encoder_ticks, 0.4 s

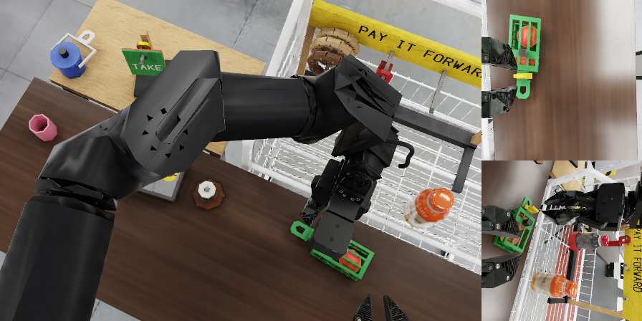R joints 7 -65 60 -142 -40 4 -53, 301 -100 129, 84 30 -45, 33 -94 -1, 24. L joints 85 169 57 -68 7 -40 -64, 386 25 90, -26 2 -97, 7 100 1, 24. Camera 190 89 985, 27 12 -96, 40 -92 0
2122,1311,2730,430,1594,2092,1447,24,3013,3971,2697,1277,2126,1589,1319,24

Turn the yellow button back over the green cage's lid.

2110,1244,2700,376,1515,2118,1446,26,3021,3975,2706,1289,2127,1584,1311,23
